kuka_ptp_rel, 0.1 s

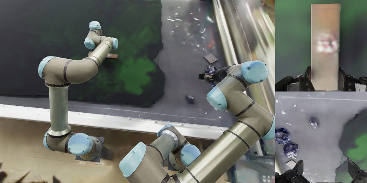R joints 45 -127 111 -95 -70 -42, 375 -357 419, 48 3 -88, -3 100 2, 88. L joints 85 -46 67 -113 -90 -94, 771 368 65, 0 0 -100, -100 2 0, 54. Camera -85 -3 1070, 46 2 -89, 10 -99 2

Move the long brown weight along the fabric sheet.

L: PTP_REL {A1 0.42, A2 0.93, A3 -0.37, A4 -0.64, A5 0.00, A6 0.39}
L: GRIP(12.9)
